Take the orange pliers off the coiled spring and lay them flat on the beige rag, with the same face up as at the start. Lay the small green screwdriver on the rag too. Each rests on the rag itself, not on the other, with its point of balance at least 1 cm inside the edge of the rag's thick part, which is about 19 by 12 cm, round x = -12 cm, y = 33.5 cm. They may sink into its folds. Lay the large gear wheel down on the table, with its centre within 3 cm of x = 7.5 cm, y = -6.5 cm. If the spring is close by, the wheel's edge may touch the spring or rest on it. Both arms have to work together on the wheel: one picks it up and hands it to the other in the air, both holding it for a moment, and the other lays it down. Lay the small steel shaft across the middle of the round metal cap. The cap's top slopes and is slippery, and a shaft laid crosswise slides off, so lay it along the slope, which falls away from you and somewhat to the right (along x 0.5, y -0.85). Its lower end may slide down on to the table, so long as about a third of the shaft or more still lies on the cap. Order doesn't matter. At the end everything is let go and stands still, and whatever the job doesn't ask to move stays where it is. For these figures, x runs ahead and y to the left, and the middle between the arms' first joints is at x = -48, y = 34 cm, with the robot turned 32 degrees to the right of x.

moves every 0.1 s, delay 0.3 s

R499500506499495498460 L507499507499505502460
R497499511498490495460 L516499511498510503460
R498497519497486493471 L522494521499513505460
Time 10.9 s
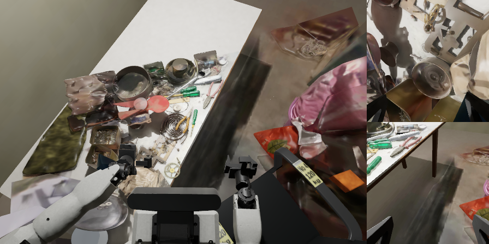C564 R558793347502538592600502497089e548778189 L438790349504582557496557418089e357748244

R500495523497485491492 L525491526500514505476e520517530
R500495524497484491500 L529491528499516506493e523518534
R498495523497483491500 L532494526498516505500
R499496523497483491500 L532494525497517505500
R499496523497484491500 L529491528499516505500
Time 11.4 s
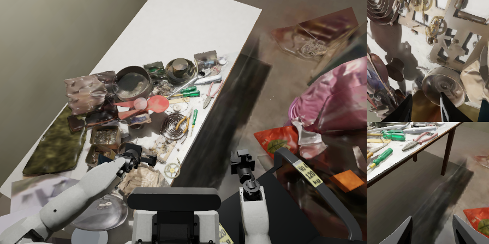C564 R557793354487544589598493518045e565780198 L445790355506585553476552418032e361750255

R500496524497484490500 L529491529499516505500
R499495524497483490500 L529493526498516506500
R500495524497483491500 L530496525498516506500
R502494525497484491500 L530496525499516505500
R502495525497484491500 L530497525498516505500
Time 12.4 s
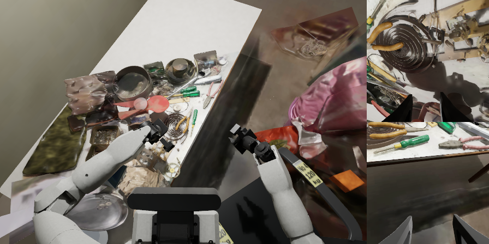C564 R554792375455564561565477572046e608770237 L470789378512592538425533443031e382755288

R500493520499488494500 L522500513499510503500
R498494519499487494500 L525504515498514505500
R499500515498490495500 L519505511498510504500
R500492519500490495500 L525499513498510502500
R500493514500492496500 L518499507498508501500
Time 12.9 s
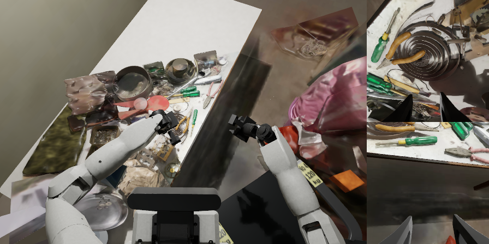C564 R554791384450573547544475586046e615762255 L480791387511594532411524460031e392753299

R498496517498490495500 L519503513498510504500
R497495519498488495500 L527504514498514505500e525489524
R496499515498489495500 L522504510498510503500e519491519
R497491521500489495500 L525499513499510502500
R495492521499487494500 L526501518498514504500
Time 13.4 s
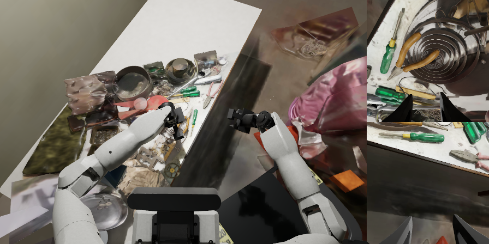C564 R554791390449579534525476594046e616756269 L488793393509596527405516475031e401751308

R494495517499490496500 L519503513498510504500
R492493518499489496500 L526501511499511503500
R493495520497485494500 L529505515498515505500
R494500521497485493500 L526512518498515506500
R489491523499487495500 L528507515498512503500
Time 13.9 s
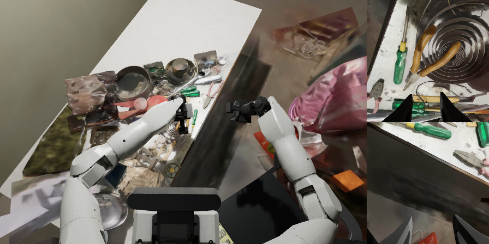C564 R555790398452585522506478597046e614751282 L496796399506597522401509491031e411746316

R491490519499489496500 L523506511498510503500e523480519
R493495514499492497500 L516509508499506502500e514481516
R493498509500494498500 L509506507500503501500
R493501504499495499500 L505504506
R494503502499496499500 L505508502500502501500
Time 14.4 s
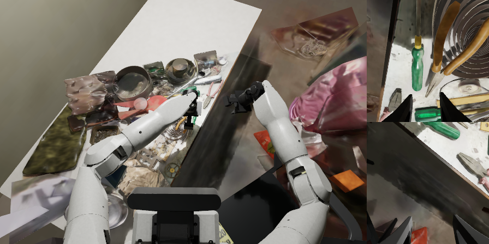C564 R554788406458590506481484597046e606745298 L507802406503598517401501513031e424741324

R494501503499497499500e499492508 L507509499e504489507
R494501502499497499500e500491508 L510508497499503500500e503486509
R496496505501497500500 L507503501
R499494507501497500500 L505498507
R497499503 L505501502
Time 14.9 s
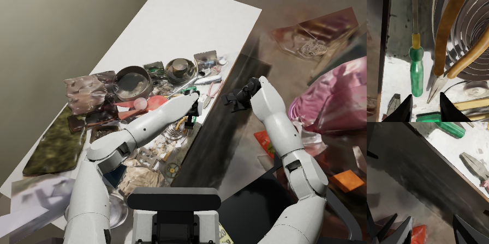C564 R553790408461592500474488596046e603742303 L507807408502599516401500515031e427737327

R495501501 L507502497e502493505
R493502499 L507502496e501493504
R492502498e500498501 L505500497
R493502498 L504496501
R495500499 L504498499
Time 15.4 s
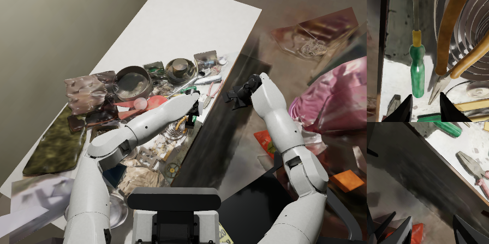C564 R554788410461592500472488595046e603740305 L508808409502599517401500516031e427734329

R499499501 L504501497
R498501500 L503502497
R498501499 L502501498
hold
hold
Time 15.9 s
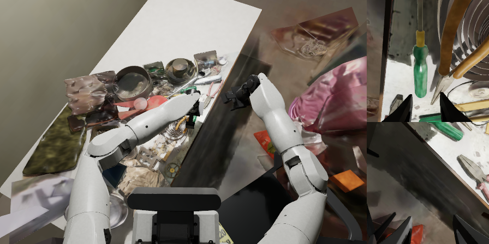C564 R553788410461592500471488595046e603740305 L509807409503599517401500516031e427733329

hold
hold
L503509500500502501500
L507517501500504501500
L507518501500503500500
L505513501e507494504
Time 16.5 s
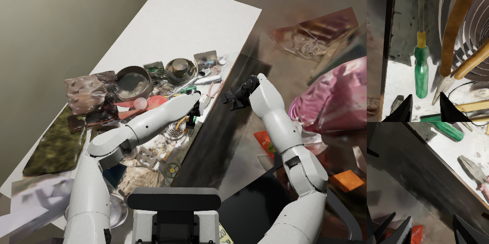C564 R552789409461592499471488595046e603740305 L509807409503599517401500516031e428733329

L500512501e504492505
L498510504
L501504508
L501507506
L501505502500501500478
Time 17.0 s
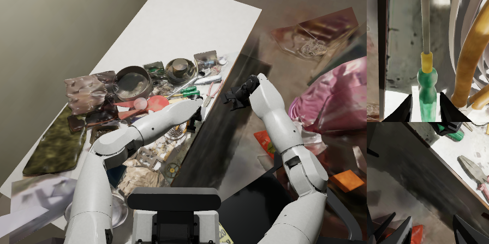C564 R552789409461592499471488595046e603740305 L511816408503599516402500520031e432733330

L500503500500501501478
L499500501501500500489
L499500501500500500494
L498500501500500500494
L499500501500500500494
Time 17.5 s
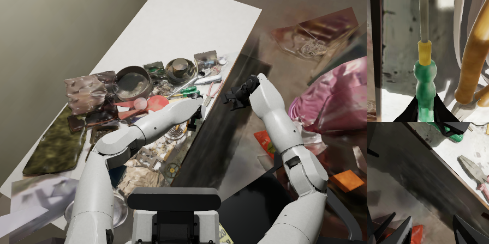C564 R552789409461592499471488595046e603740305 L512817411503598517402500520016e434732330

L499491500
L499481500
L497470498
L493460501
L493472503
L494489503e492489504
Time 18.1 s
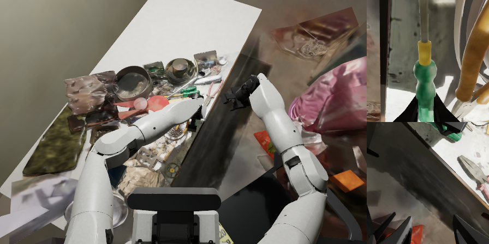C564 R552789409461592499471488595046e603740305 L512815409503599516402499521016e433732330

L497499501e497494503
L499502499
hold
hold
hold
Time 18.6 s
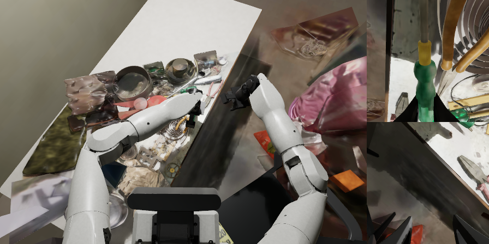C564 R552789409461592499471488595046e603740305 L510806410503599517402499521016e428727332

hold
L492494489500498500490
L483487478500497500490
L483488481
L478491483500497500490
L476489479501496501490
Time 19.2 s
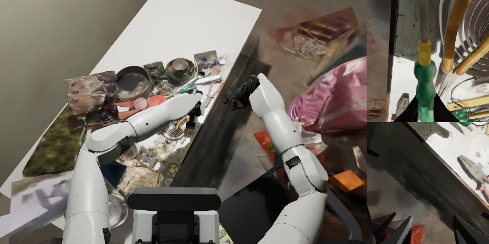C564 R552789409461592499471488595046e603740305 L510804407503599517402500520016e425727332

Re505494502 L479485471500497499490
Re505493502 L482491481
R503498502 L481495481500497500490
R503497502 L478496476500496501490
R500501500 L478495468499497500490
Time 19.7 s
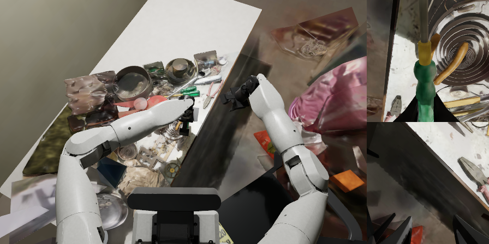C564 R552789409460592499470488595046e603739305 L501797396503598518401500515016e409726328

R499503498 L481497479
R492504498500497498500 L480498480500497500490
R487503499501494497500 L478499476500496500490
R481501500502492498500e494494509 L477499468500497500490
R483499501502493499500e496493508 L480501478
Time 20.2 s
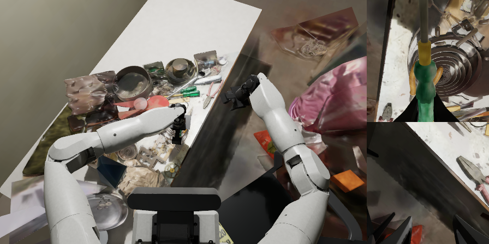C564 R552788410461592500470488595046e604738306 L492795386502598517401500511016e398725324

R482498502502493499500 L480501479499497501490
R480499502502491498500 L478501475499497500490
R475500501502489497500 L477501468500497499490
R478501499501492498500 L480503478500497500490
R480501499501493499500 L480503479500497501490
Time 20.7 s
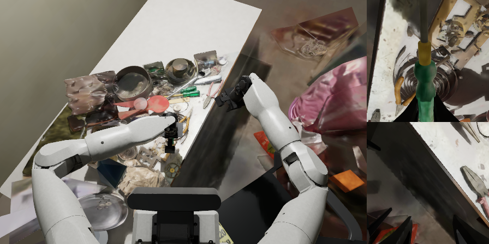C564 R546790409465594497459488590046e602736308 L483794374500598518400499505016e386725317

R482502499502492498500 L480501475500497501490
R480502500502491497500 L477500468500497500490e475503475
R482501500501493498500e493494509 L479502478e481504479
R481500500501493499500e493493509 L479504477499497501490
R483499501502493498500 L479503473499497500490
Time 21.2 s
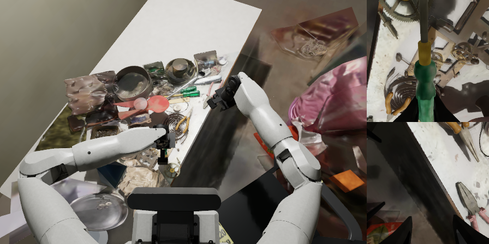C564 R538791409470595495446487583046e597736312 L474794361501598518400501501016e375724309

R482499502502493498500 L477500469500497500490
R486500501501494499500 L479501480500497501490
R483501499501494499500 L480502479500497501490
R484502500501494498500 L481501474500497500490
R484502500502493498500 L477500467500497500490
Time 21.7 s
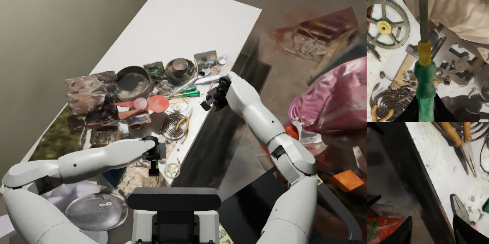C564 R531792409475597494436488576046e593734316 L464795349499598517400500496016e365724299

R485500500501494499500e494493507 L480502477
R486500500501495499500e495493507 L481503478500497501490
R486498501502494499500 L481503474500497500490
R484497502502494499500 L477502469500497500490
R487499500501495499500 L479503477
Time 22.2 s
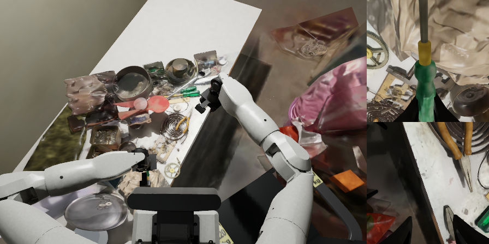C564 R525794408479598493429490569046e589733318 L454796338498599517400499491016e356721289

R487501499501495499500 L482509479500497500490e488499475
R487502500501495499500 L483514478e488501473
R486502500501494498500 L480519469499498500490
R488500500500496499500 L482516476497498501490
R486500500501495499500e493493507 L490519488
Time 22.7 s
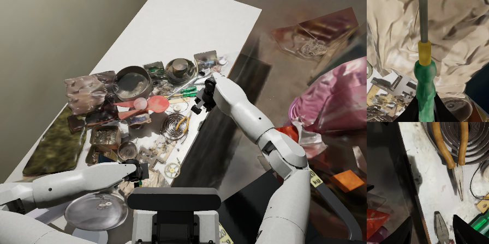C564 R520794409482598493423490563046e586732320 L446797328498598519401500487016e350719279

R485502500501493498500e491493507 L494525494
R483500501502492498500 L495527495
R480498501502493499500 L497525492
R481501499501493499500 L502512498500500500515e503511496
R483504499501493499500 L502503501501500500515e502509496
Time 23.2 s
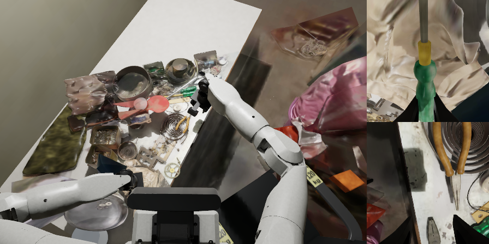C564 R515796409486599493417492555046e583731323 L440807320497598518401500485016e346719271

R486505499501494498500 L501503498500500500513
R486504499501495498500 L500504494
R487504500501496499500 L500491497
R487505500501496499500 L500479499
R490506499501497500500 L499469498499499500500
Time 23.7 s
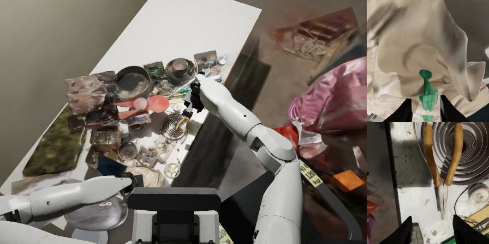C564 R509797409490599494411494546046e577730325 L440811320498598518401501485029e347722269

R493506499500497500500 L495462501
R495505499e497497502 L494467500499499500500
R496505499 L488471494496497499540
R496504499 L482472491494494498540
R496502501 L477473491494493499540
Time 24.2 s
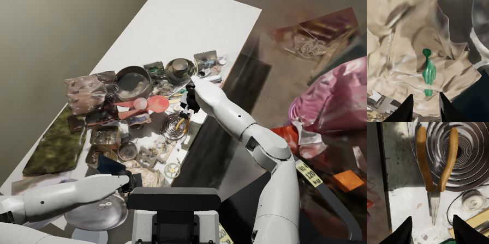C564 R505799409491599494409495541046e574731326 L440800318497599516401500483030e345717268

R496503500 L475473491493493499528
R497505499 L476473489492493498516
R496505499 L476474489493493498505
R497504499 L475475490493492499500
R497504499 L477477489493493499500
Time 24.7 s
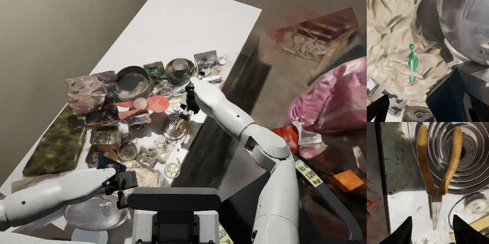C564 R505801409492600494409495541046e573730326 L432787313501600503404501474087e339706261

R496504499 L480479492495494499500
R497504499 L484483493496495499500
R496504498 L488486494496496499500
R497504498 L490489495497497499500
R497504498 L491491497
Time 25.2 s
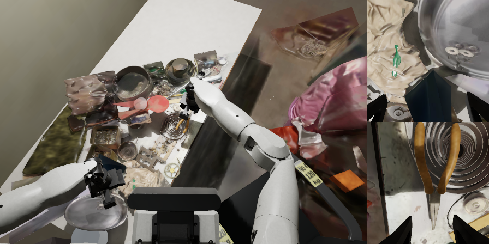C564 R504802410492600495409494541046e573731326 L422776308504600491407501462089e335695250

R497503498 L492492497498498500500
R497503499 L494493497
R497502499 L495493498498499499500
R498502499 L494494498498498499500
R498502499 L494493498
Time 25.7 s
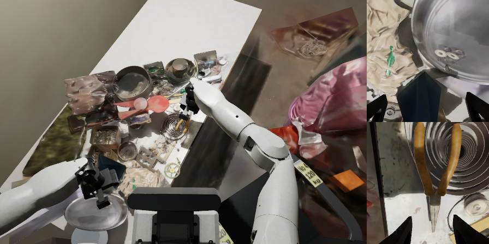C564 R504803409492600495409494541046e572731326 L418772306506599486409500458089e334691245

R498502499 L495496498
R499502499 L497498499
hold
hold
hold
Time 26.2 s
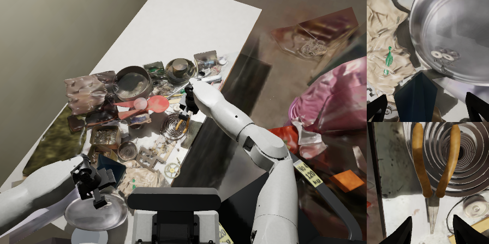C564 R504804409491599495409494541046e572731326 L416769305507599485410500456089e334689243

hold
R496508496500501498500
R492515492501503496500
R491518491500502497500
R492516492
R496512497
R500512500
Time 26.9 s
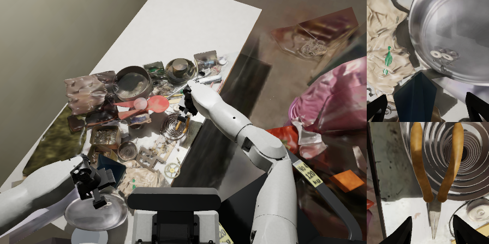C564 R503807408495600496410497543046e570732326 L416769305507599485410500456089e334688243

R500512500
R499511499
R498506499500500500473
R499503498500500499473
R501501499500500499485
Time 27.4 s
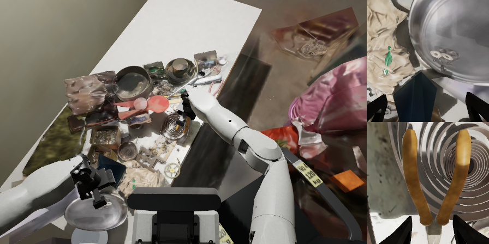C564 R501814407495600495410498543046e568735325 L416769305507599485410500456089e334688243

R501501499500500499488
R502501499500500499488
R502501499500501499488
R503490499
R503479499
R508465499
R516456501
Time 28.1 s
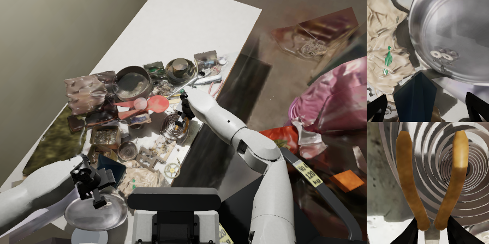C564 R500814406495600495410498543031e568735325 L416769305507599485410500456089e334688243

R514466506
R509482508
R502495503
R496499499
R496499499
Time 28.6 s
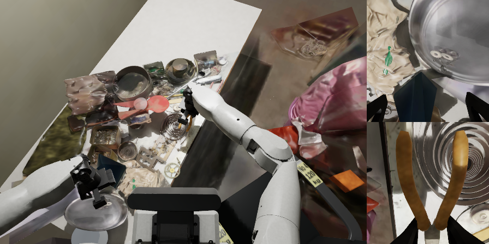C564 R505803404496600495409499542031e575732325 L416769305507599485410500456089e334688243

R496497501
R497497501
R498496502
R499497502
R499498501
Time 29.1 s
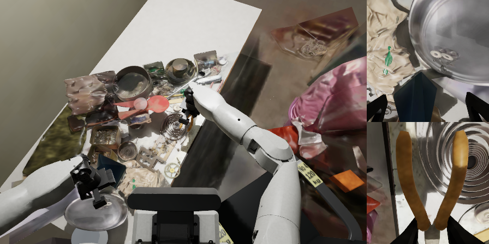C564 R506803404497600495410499543031e576732324 L416769305507599485410500456089e334688243

hold
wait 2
R499495486500497500490
R498490472500495501490
R500492474499496501490
R505496475499497499490
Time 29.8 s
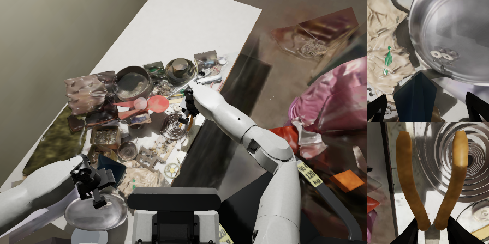C564 R505802404496600495410499543031e577731324 L416769305507599485410500456089e334688243

R503495471500496499490
R498493463500494500490
R499498474500496500490
R497500476500496500490e511495498
R492501472500495500490e509495499
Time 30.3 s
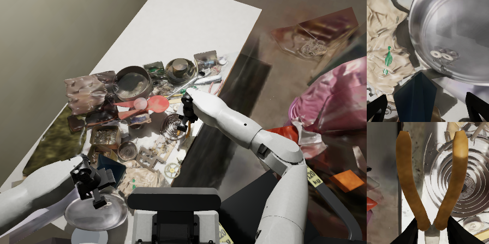C564 R501795391495600496406497535031e584731322 L416769305507599485410500456089e334688243

R488498466500494500490
R491495480500497501490
R489498479500496501490
R486502474500495500490
R482502467500494500490
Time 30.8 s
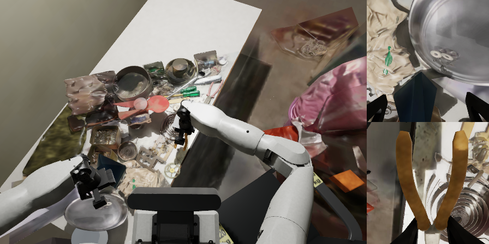C564 R496795376495600495404496527031e589731320 L416769305507599485410500456089e334688243

R487503476499496500490e498497503
R486504475499496500490e496496504
R483502474500495500490
R477496473501494501490
R482498479501495501490
